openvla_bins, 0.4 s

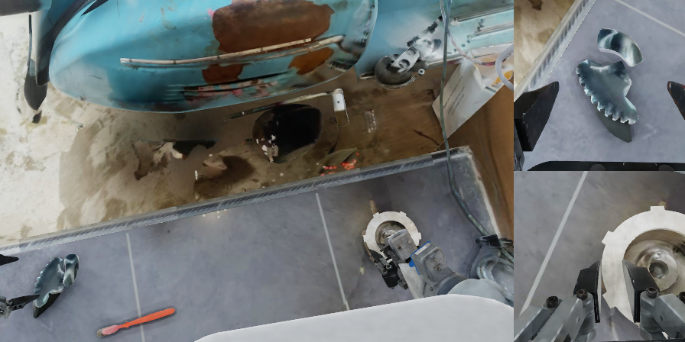R 235 154 1150, -32 -20 93, 83 -53 17, 19. L -429 199 1088, 60 -3 80, 60 69 -41, 89. Camera 1191, 0 -31 -95

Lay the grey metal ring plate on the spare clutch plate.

128 129 131 128 128 128 0 128 128 128 128 128 128 225
